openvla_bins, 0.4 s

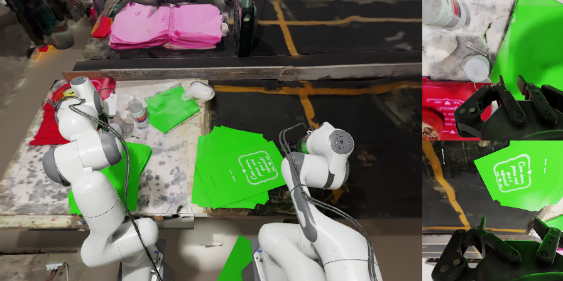R 353 33 982, 0 9 100, -100 -1 0, 88. L -570 -68 1289, -2 55 84, 13 83 -54, 32. Camera 1214, 1 -57 -82

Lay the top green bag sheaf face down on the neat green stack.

128 128 128 128 128 128 255 128 128 128 127 128 128 94
